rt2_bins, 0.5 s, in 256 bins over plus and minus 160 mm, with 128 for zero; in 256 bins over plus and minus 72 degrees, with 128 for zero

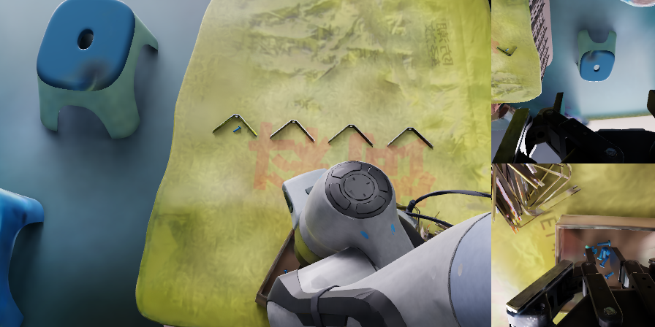R 330 -77 28, 2 5 -100, -94 34 0, 23. L 349 361 394, 48 -1 -88, 1 100 -1, 88. Camera 70 3 950, 43 3 -90, 7 -100 0

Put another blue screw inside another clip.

0 130 141 119 133 126 122 186 128 128 128 128 128 128 0
